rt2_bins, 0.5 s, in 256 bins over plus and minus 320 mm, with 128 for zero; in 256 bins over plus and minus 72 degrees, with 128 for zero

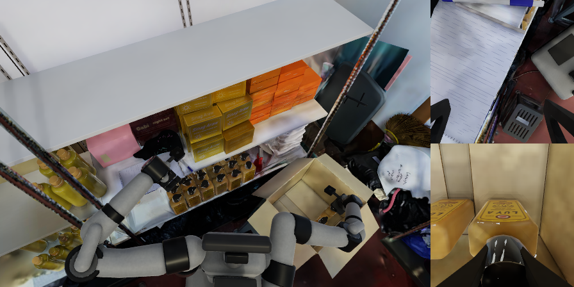R 333 -575 109, 9 8 -99, 65 -76 -1, 25. L 277 263 552, 28 1 -96, -61 -77 -19, 89. Camera -130 47 1441, 54 3 -84, 5 -100 0

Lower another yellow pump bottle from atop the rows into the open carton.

0 128 128 126 128 128 128 255 128 128 128 128 128 128 2
